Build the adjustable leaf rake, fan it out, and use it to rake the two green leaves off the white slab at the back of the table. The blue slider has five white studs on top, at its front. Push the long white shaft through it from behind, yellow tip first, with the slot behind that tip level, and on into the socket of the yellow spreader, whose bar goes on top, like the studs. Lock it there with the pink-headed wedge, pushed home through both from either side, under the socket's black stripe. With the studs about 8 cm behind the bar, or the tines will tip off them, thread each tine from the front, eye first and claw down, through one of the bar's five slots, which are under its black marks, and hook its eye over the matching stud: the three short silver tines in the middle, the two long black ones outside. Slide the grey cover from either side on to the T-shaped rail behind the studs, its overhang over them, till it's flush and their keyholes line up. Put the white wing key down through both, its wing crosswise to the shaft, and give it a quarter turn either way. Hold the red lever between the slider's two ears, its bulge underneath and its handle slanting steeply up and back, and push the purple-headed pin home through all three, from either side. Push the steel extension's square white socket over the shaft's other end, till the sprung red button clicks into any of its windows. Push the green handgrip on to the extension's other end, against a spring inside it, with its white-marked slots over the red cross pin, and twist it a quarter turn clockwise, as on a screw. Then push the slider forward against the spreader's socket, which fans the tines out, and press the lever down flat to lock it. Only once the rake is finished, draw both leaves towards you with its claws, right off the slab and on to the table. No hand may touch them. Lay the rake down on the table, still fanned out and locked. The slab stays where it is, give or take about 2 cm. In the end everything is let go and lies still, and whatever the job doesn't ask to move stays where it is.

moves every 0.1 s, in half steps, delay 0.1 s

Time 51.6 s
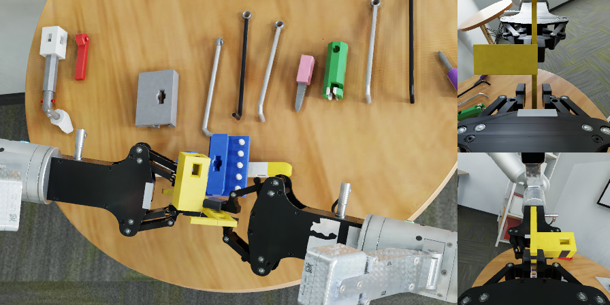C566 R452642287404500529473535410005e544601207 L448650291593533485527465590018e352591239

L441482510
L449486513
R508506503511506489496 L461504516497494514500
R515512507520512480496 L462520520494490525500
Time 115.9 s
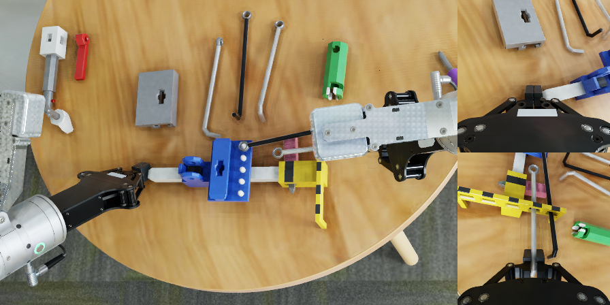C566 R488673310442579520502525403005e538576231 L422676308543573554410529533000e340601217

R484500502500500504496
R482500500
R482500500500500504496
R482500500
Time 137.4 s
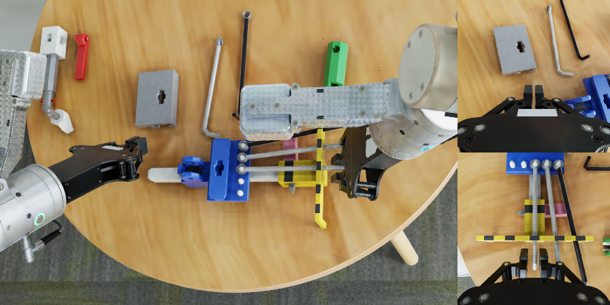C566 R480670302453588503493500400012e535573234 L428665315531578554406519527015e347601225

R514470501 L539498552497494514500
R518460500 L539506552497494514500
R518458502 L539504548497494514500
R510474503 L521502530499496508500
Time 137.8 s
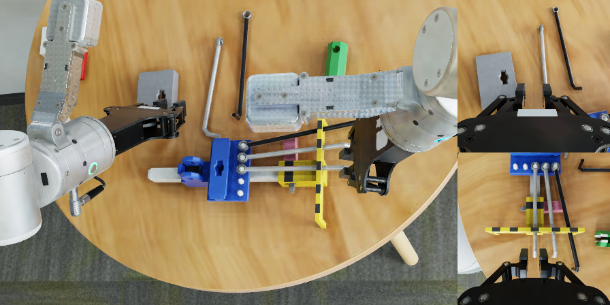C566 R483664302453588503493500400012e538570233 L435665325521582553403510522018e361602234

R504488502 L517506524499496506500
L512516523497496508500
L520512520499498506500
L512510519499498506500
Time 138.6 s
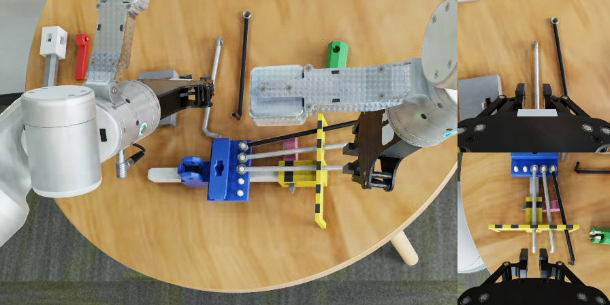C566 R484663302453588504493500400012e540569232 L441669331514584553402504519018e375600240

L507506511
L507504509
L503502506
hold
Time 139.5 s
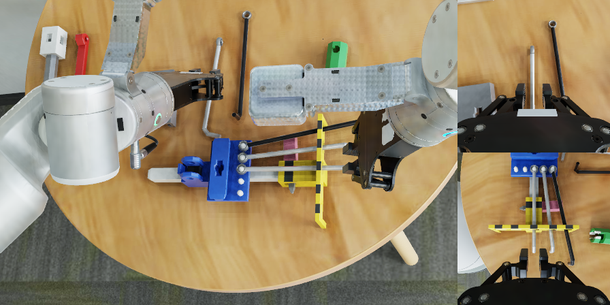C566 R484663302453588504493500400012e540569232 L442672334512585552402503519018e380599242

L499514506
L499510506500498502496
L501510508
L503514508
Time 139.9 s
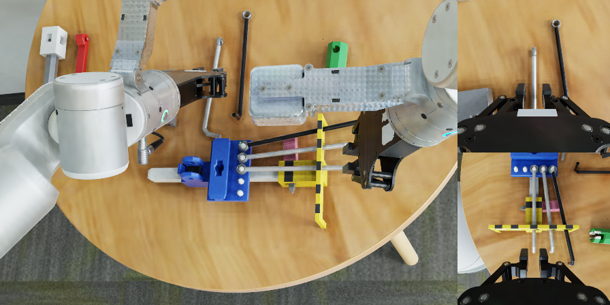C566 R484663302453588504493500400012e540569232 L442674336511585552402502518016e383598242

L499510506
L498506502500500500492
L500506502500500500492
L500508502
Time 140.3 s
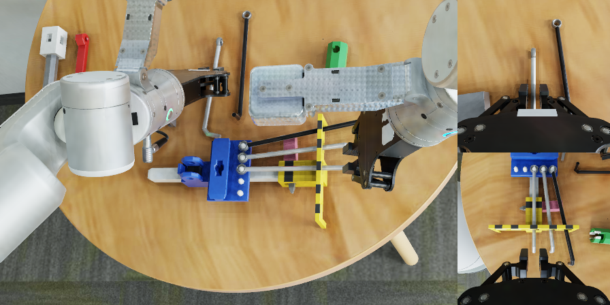C566 R484663302453588504493500400012e540569232 L442676337511585552402502518006e385598243

L500510500
L500506500500500500495
L498506498498500500495
L498504496
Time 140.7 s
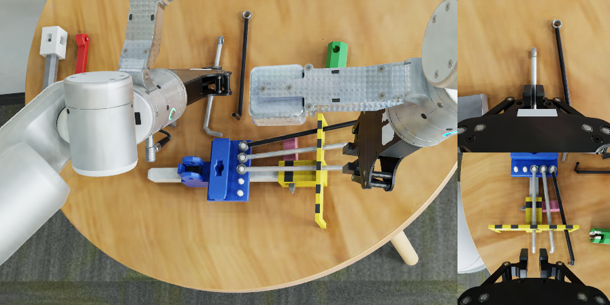C566 R484663302453588504493500400012e540569232 L443677337512584552402503518004e385598243

L498504496
L498504496
L498504496
L498504496
L498504496
L498506496
L498504496
L498504496
L498504496
L498504496
L498504496
L498504498
L498504498
L498504498
R506490495512492501500 L498474498
R513480491522486502500 L498444498
R515482488518486502500 L501438506
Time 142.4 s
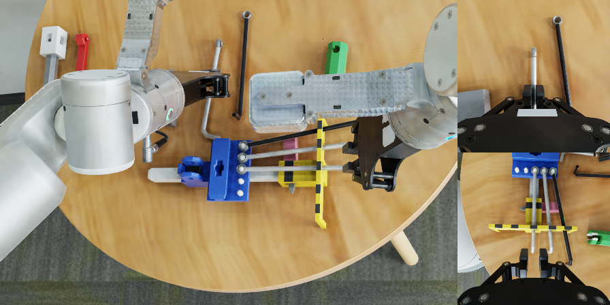C566 R485661302452587509497508400012e543568230 L442673336511586551402502518004e384598243

R517480486522484502500 L506440501503494492497
R519476486528480501500 L503442492503486488497
R522472482530480501500 L506456481500478480497
R518470482532480499500 L510472475497474474497
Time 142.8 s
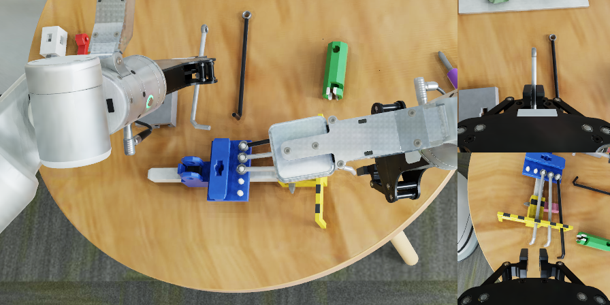C566 R488656300449584519510527404012e552564222 L443662334513584552401510508004e379600241

R514472481532480499500 L507482471497472472497
R510474481532478499500 L505482473497470472497
R506476481532480497508 L505482471497472472497
R502476484532480497508 L505482471495472474497
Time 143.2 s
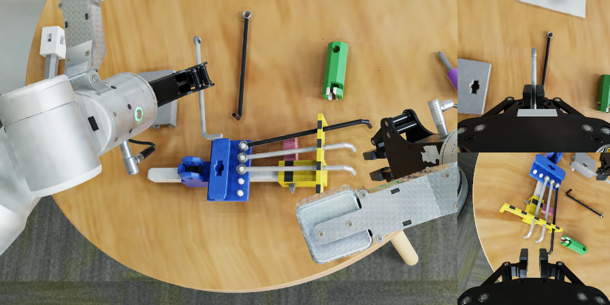C566 R491650297448579531524549416013e559561214 L444659328518583553405529488004e376606234

R496478482532480497506 L503482472495472474497
R496482482532482495500 L507480473495472472497
R490482481529482493500 L507482471493472473497
R486482483531482493500 L507482471493472473497
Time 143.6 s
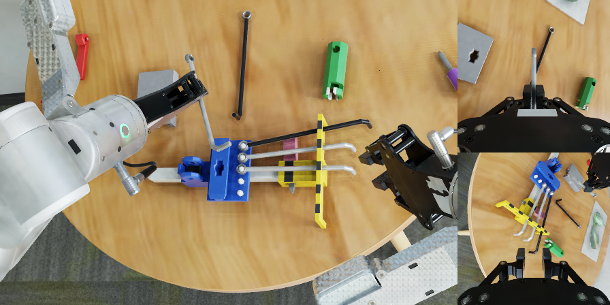C566 R490646294446573542537565434019e563560207 L444657322522582553416544468004e376612227

R484482485533482493500 L507480471493472473497
R486486481531484493500 L507482471493472473497
R486488481529484491500 L507482471493472473497
R486488481531484491500 L507482469491472473497
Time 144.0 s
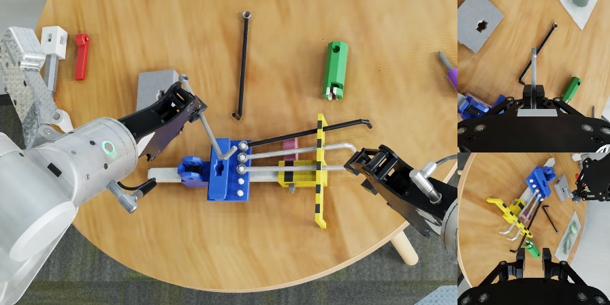C566 R487642292444565552549576457019e566559201 L446654316527580554434556450004e376616220

R484486481531486491500e509510473 L507480469491472473497
R486488479531486489500 L507480471491472473497
R484486481531488489500 L507482471489474471497e497512472
R484486483531488489500 L505482471489474471497e493510475
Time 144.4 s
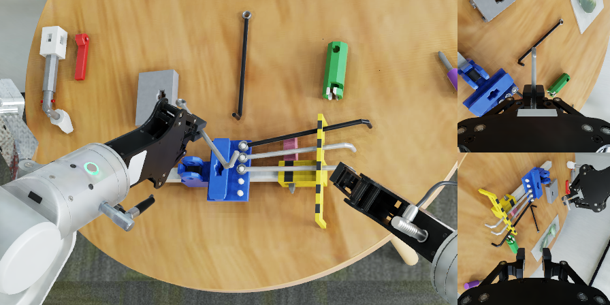C566 R485638290444555562559579482019e567560197 L447650309533578553457563435004e378620213

R480490482531488487500 L499484474491474475497
R478492482533488487500 L503486470489474475497
R472492481531488487500 L507488469487474473497
R472494483531490485500 L507488471487474473497e495508474
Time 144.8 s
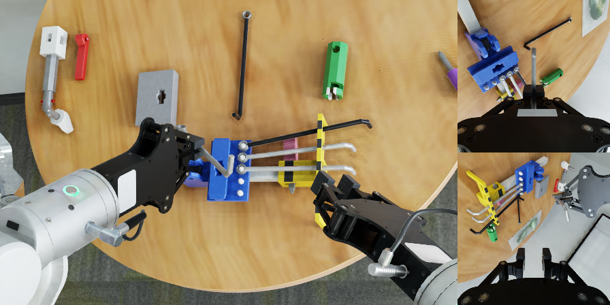C566 R481634288444545569567574507019e567561195 L448648303537576554482562424004e378622207

R464494483531492485500 L505492471487472473497e488506477
R458498482531492485500 L501492472489474475497
R454500480530490483500 L503494470487476473497
R452502483530492483500 L503494472485474473497
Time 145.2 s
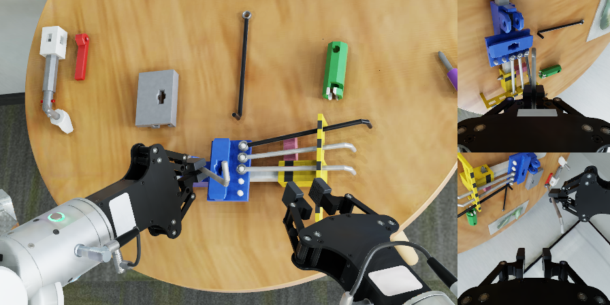C566 R474631286445533576575560528019e566564199 L449647297541574553508556417004e378624201

R452502485527494485500 L504496476487476475497e494504477
R456506484521494488500 L504496478490480479497e482502486
R463506488517496490500 L498498482493486487497
R479506492509498493500 L501496490495492490497
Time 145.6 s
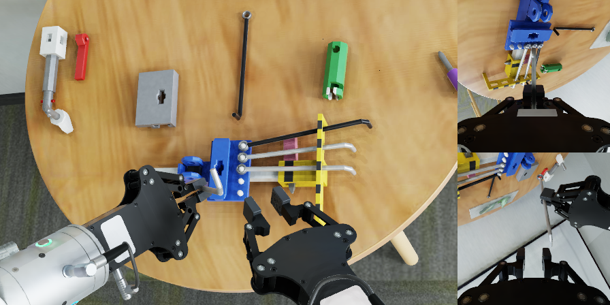C566 R467630285445524580579547540019e563568205 L449647292545572553527546415004e378624196

R483506494507498493500 L500498500498496496497
R483504496509498493500 L498496504e479496516
R481504494510498495500 L498496504e474496519
R483504494508498495500 L497496506
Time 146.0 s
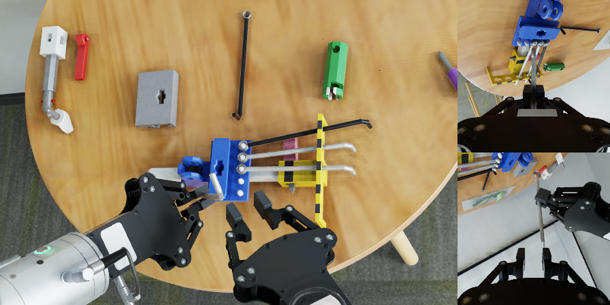C566 R464630284445521581580541544019e561570208 L449647291545572553529544415004e377624195

R483506494507498493500 L498496504
R483504496509500493500 L498496504
R487504495506500495500 L498498504
R493506495e498512498 L498496504e487496509
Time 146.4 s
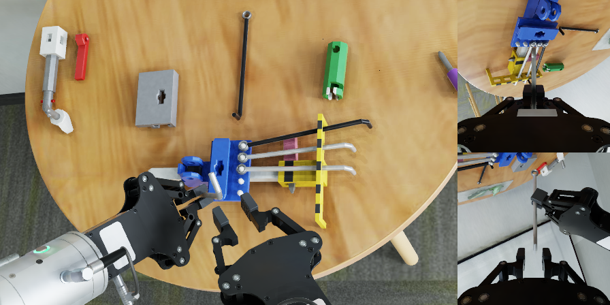C566 R461630284446518582582535546019e559572210 L450647291545572553529544415004e375624197

R498506498e501508494 L498496504e487496509
R500504498 L497496506
L498496504
L498496504
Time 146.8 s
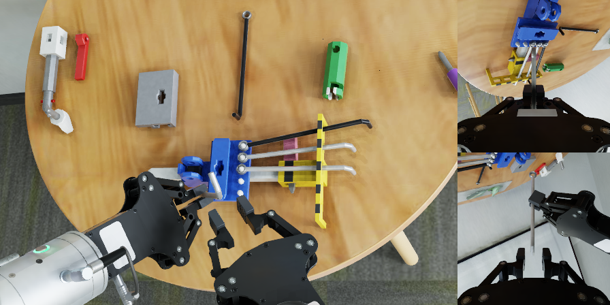C566 R461631283446518582582535546019e559573210 L449647292545572553529544415004e374624197

L498496504
L498496504
L498496504
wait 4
R495504511
R490508519498500502500
R484506522
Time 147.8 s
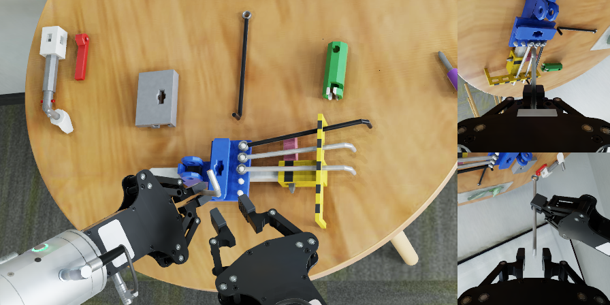C566 R460632285446519582582535546019e558573211 L449646292545572553529544415004e374624198

R487504515
R489502511
R489504511
R487502511
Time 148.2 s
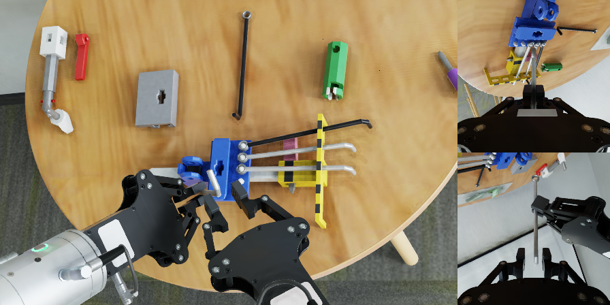C566 R458632288446519582582536546019e556574213 L449646292545572553529544415004e374624198

R489502509
R491502507
R493502507
R494500505498498500481
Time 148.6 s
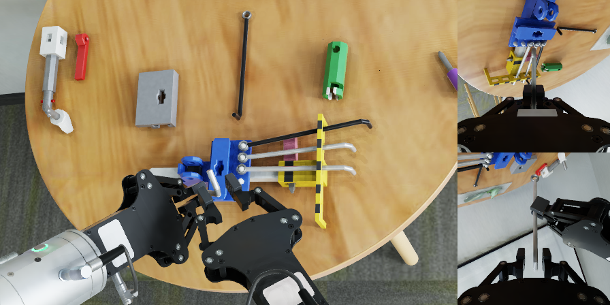C566 R457633289446519582581536546019e555575214 L449646292545572553529544415004e374624198

R496500502498498500481
R498496502500500500490
hold
hold
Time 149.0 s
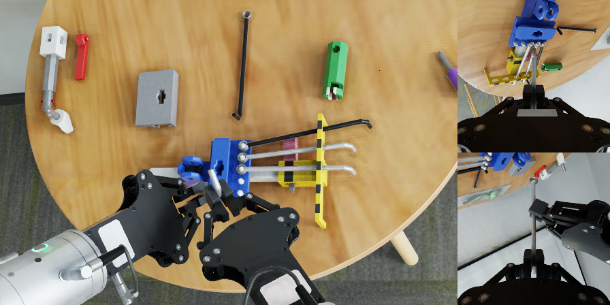C566 R457633289445520581581536546004e555575215 L449646292545572553529545415004e374624198

hold
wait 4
L500502498500500500514
L500500498500500500514
L500500496500500500512
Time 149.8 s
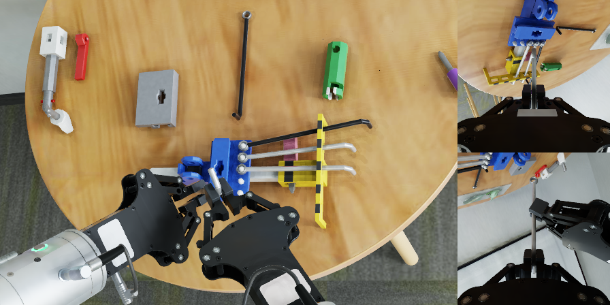C566 R457632290446519582581536546004e555575215 L449646292545572553529545415014e374624198

R498504498
R498504498 L486478481
R500502498 L473456467
L481464476
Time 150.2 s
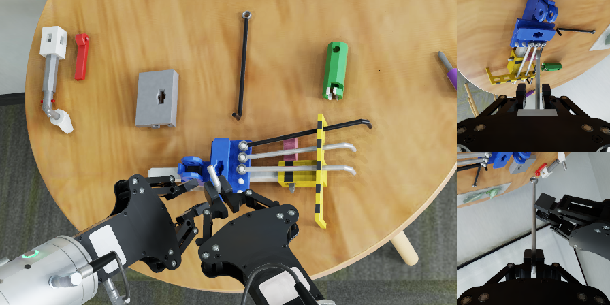C566 R457632290446519582581536546004e556574214 L446642289544572553529545415017e371623197

R520510498489498509497 L487484491507510505500e463490514
R540518498478498516497 L484498498509520513500e450484525
R560520502474502517497 L479500508512526519500
R562518502472504517497 L483506512512528521500
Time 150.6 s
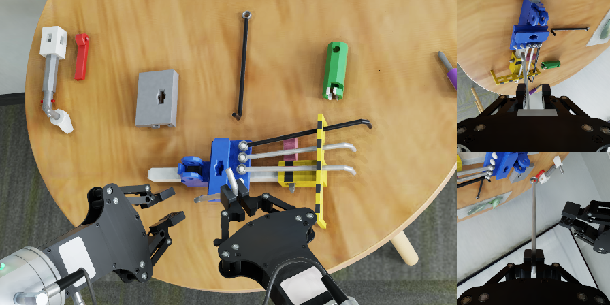C566 R462635289443525578577550540004e559572210 L443641288545572552516551416017e363621200

R564518502470504519497 L483512516514528521500
R562516502470504519497 L485516514514530521500
R563518504470504517497 L483516514512530521483e458474526
R557518504470504517497 L483518514512528521483e461474528
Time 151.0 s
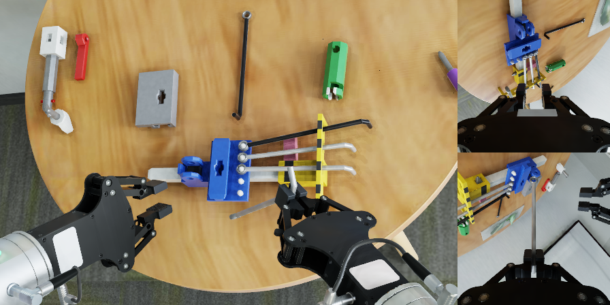C566 R474640289440534572569568525004e564568202 L439643291545574550490560420010e355617204

R555518507470506517497 L481520516514528521490
R551518505470506517497 L483522512514530519500
R545518506470506517497 L483524514514530519500
R543518506469508515497 L483526514512530519500
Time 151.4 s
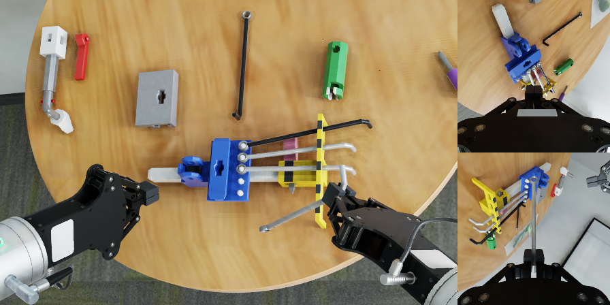C566 R483644289438543566560580505004e566566198 L436647294545575548466564432000e349612208

R537516506469508515497 L481528514512530519500
R535518505469508515497 L481528516514530519500
R533518505469508515497 L481528514514530519500
R531520505467508513497 L481528514512530519500
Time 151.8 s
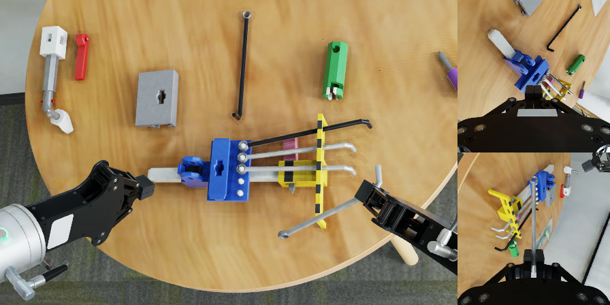C566 R490648290436550558550585482004e566565198 L432653297545576546444564448000e344608211

R529520507467510511497 L481528514512530519500
R527518507469510511497 L481526514514530519500
R527520505469510513497 L481528514514530517500
R527520505467510511497 L483530514512530517500
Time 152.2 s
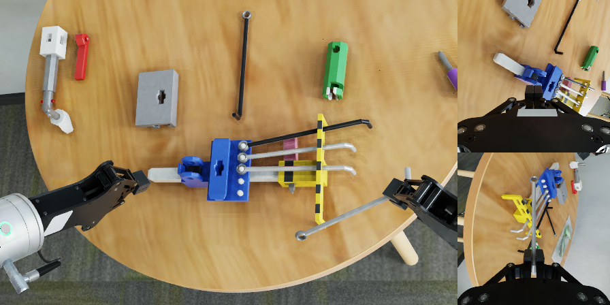C566 R495652291435557550539582458004e565565200 L429658300545578544427560469000e341604214

R527520505467510509497 L481534514512530519500
R525518508469510511497 L483534514512530517500
R527520505469512509497 L481536512512530517500
R527522505467512507497 L481538514514530517500
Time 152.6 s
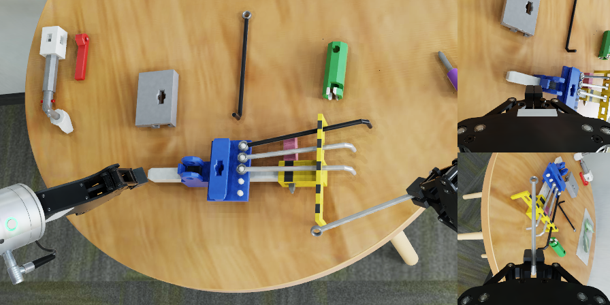C566 R500656291434563541529572436004e564566204 L425665303545579541415552492000e340601218

R523522506467512507497 L481540512512530517500
R521522506467512507497 L481544512512532517500
R515524505467514507497 L481542514512532517500
R511522505468514505497 L479542512512530517500
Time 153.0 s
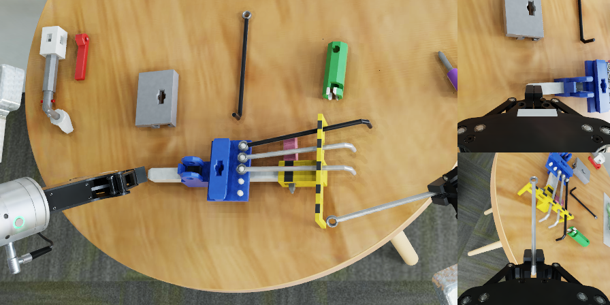C566 R504659292433568531517555418004e561567209 L422673306545581539411542517000e340599221

R506516501480506502497 L489526507507518509500
R504518502480508502497 L498510500
R502522502470512503497e482520522
R500526504466514503497 L504500498
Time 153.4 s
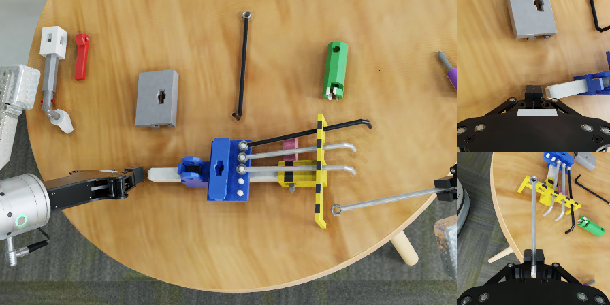C566 R505663292434571523510538408004e558569214 L420676307544581538410537524000e340598223

R495522509468516503497 L504500498
R494524505470514501497 L504500498
R492520505474510501497 L504500498
R496518504478510500497 L504500498
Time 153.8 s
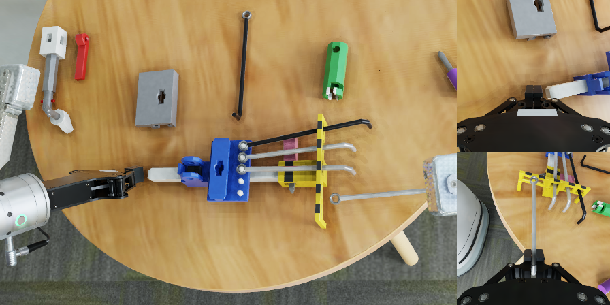C566 R504666294434574513500518402004e553572219 L420676307544581538410537525000e340598223

R496516504480510500497 L504500498
R496516502480510500497
R494516503478510500497
R496512502486506499497
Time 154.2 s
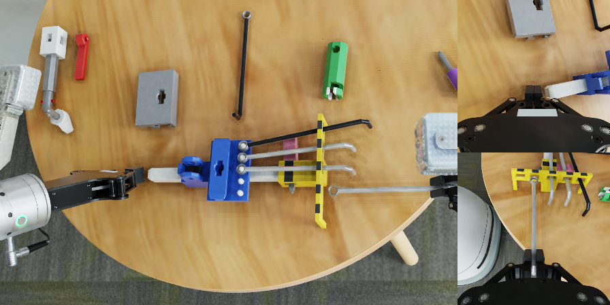C566 R504669294435575507492502400004e549575223 L420676307544581538411537525000e340598223

R498508502
R500504498
R500504498
R498504498
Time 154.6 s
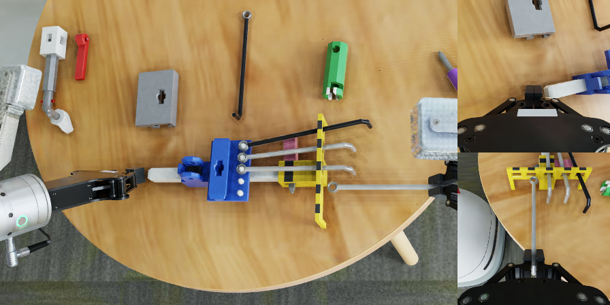C566 R503670295435576506492501400004e547576224 L420676307544581538411537525000e341598223

R498502498
R498502498
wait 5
R498502498 L506500499
R496502498 L512500499
R496500498 L510500499
R496500498
R494500499
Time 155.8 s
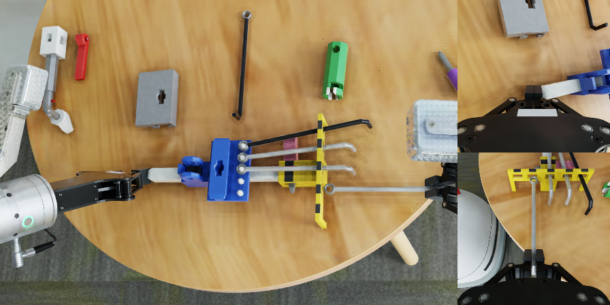C566 R502670295435576506492500400004e547576224 L422676306545581537411537525000e341598223

R492502501
R490500501
R490500501
R486500501
